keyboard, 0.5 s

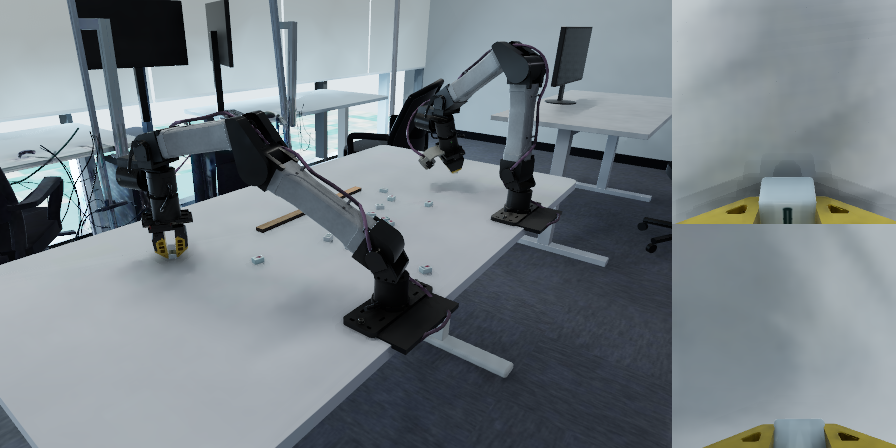R 380 424 1461, 30 91 30, -23 -23 94, 15. L -361 462 926, 0 100 0, 94 0 34, 16. Camera 476, 0 39 92, 100 0 0

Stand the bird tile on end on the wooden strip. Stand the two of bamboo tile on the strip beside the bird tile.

R> a52 r10 s45 i8 q5 j7 x6 L> a1 k1 e34 j1 x6
